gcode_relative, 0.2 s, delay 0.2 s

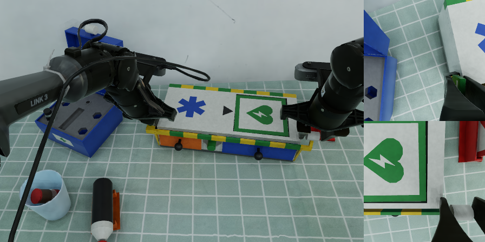R 383 -208 93, 25 -4 -97, -17 -99 0, 33. L 438 109 87, 35 -15 -93, -40 -92 0, 17. Camera 10 22 557, 66 3 -75, 0 -100 -4

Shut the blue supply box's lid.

T1 G91 G1 X-13.2 Y1.0 Z24.2 A-0.4 B-1.9 C0.0 S34.1
T2 G91 G1 X-7.5 Y6.1 Z36.8 A-0.1 B0.1 C0.1 S18.2
